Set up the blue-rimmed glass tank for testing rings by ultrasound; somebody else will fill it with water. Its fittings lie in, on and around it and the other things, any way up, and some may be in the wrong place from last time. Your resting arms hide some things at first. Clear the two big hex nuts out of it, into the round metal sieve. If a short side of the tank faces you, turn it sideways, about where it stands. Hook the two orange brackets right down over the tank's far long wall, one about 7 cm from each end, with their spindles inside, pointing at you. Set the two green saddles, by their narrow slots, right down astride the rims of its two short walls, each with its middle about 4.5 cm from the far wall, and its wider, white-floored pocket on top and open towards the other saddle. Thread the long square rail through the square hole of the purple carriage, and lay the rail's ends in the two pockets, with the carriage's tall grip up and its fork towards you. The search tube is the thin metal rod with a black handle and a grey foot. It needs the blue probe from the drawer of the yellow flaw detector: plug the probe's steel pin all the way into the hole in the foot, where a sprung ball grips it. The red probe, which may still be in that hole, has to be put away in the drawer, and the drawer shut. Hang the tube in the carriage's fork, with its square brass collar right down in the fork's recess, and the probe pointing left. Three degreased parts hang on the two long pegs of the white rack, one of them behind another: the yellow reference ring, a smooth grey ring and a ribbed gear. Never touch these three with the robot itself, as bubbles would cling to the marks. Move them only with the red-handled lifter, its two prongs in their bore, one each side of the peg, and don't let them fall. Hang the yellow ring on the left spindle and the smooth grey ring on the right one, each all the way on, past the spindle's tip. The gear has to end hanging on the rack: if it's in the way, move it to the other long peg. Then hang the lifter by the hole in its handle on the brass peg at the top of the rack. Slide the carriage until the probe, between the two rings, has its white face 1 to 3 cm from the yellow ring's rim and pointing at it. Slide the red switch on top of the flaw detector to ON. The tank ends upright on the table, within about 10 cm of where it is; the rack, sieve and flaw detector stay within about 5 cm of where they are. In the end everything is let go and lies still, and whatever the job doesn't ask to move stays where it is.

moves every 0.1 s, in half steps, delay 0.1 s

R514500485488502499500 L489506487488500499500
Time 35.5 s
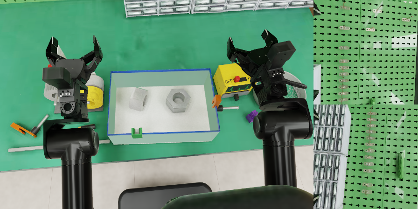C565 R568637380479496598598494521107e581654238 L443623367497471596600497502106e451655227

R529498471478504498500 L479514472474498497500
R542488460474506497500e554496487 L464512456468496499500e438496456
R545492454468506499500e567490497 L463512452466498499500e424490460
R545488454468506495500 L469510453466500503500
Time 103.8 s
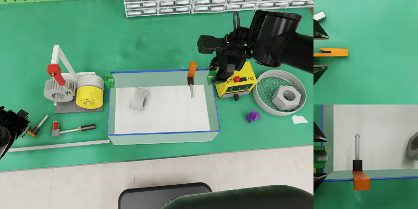C565 R552681363474596499496500600052e598583293 L369702322456586524546499589043e395606236

R508466499
R516432500
R484424498511506507540
R447438491521508514540
R428476477518504516540
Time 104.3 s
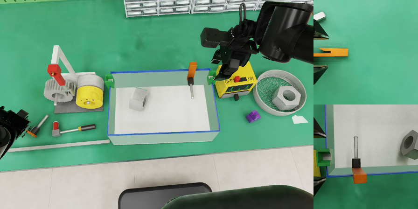C565 R548670361470595506499493600083e602578291 L369702322456586524546499589043e395606236

R432502481517504514524
R434520477513504511512
R458516482507504509500e508526497
R459520484507504509500e506532497
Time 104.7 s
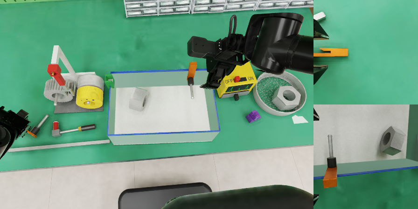C565 R535672358462591517503483598107e605579290 L369702322456586524546499589043e395606236

R449528487513506511500
R436538475513504511500
R456526481507502509500
R456526481507502509500
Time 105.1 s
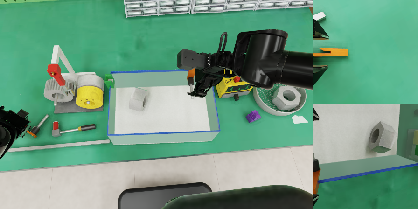C565 R525677355457586526507474596107e604586290 L369702322456586524546499589043e395606236

R447530487513506509500
R434542473511504511500
R454530479505500509500
R458530482507502509500
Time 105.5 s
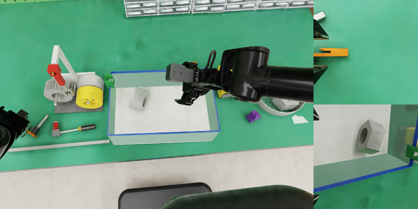C565 R515684352452581534512467594107e601592290 L369702322456586524546499589043e395606236

R449530489513506509500
R438542476511504511500
R455530483507502509500e484548494
R459532484507502507500e483550490
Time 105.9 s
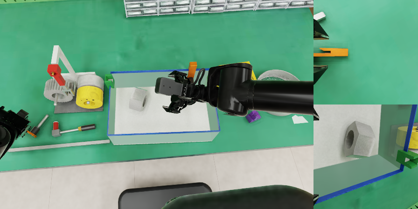C565 R505689350448574543517460590107e597600290 L369702322456586524546499589043e395606236

R455532489511504509500
R452536479509504509500
R461528484507504507500
R473516491504502504500
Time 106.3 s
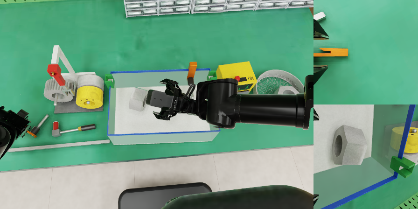C565 R496695348446567550523454586107e593608289 L369702322456586524546499589043e395606236

R480512496504502504500
R482510498506502505500
R482514494
R484510496504500502500
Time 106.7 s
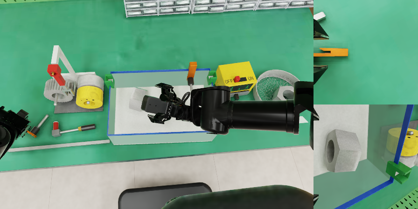C565 R493698347445565552524453585107e590612288 L369702322456586524546499589043e395606236

R486508499
R488510497502502502500
R488508497504502502500
R488508497
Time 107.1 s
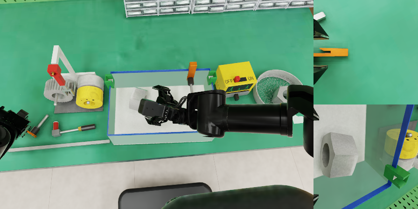C565 R490699346444562555526451583107e588614287 L369702322456586524546499589043e395606236

R492504497
hold
hold
hold
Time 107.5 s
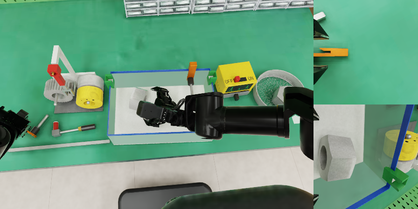C565 R489700346444562555526450583107e585616287 L369702322456586524546499589043e395606236

R484516516
R469532531
R467532527
R474526519
R480522518500500502500
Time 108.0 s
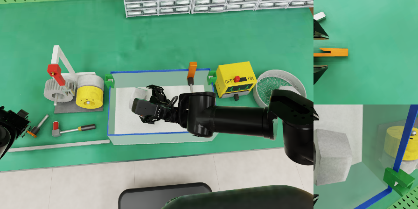C565 R484705352444562555526450583107e578619286 L369702322456586524546499589043e395606236

R480520516
R489512509
R496504502
R500500500500500500460
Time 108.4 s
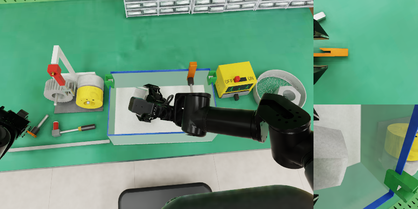C565 R481708354443561555526450583103e573621285 L369702322456586524546499589043e395606236

R500500500500500500460
R500500500500500500460
R500500500500500500460
R500500500500500500460
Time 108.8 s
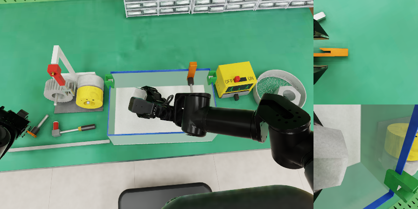C565 R481708354443561555526450583086e573621285 L369702322456586524546499589043e395606236

R500500500500500500460
R500478500
R500460500
R499452508e527486507
